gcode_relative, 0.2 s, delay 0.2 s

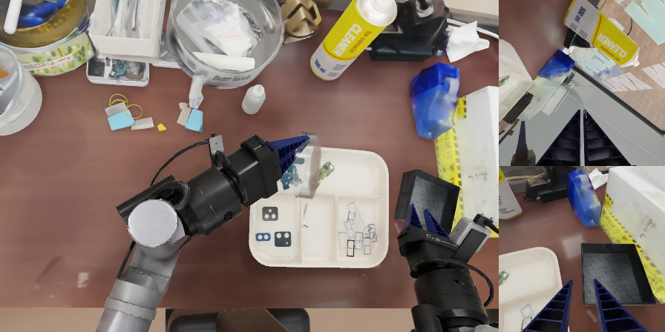R 314 -255 82, 78 -27 -57, -33 -94 0, 31. L 437 -5 133, 56 -83 -8, 57 31 76, 6. Camera 313 214 720, 13 -21 -97, -3 -98 20

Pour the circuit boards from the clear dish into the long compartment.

T1 G91 G1 X0.0 Y0.0 Z0.0 A0.0 B0.0 C0.0 S31.0
T2 G91 G1 X0.8 Y3.6 Z-2.2 A-1.8 B0.4 C0.1 S0.0
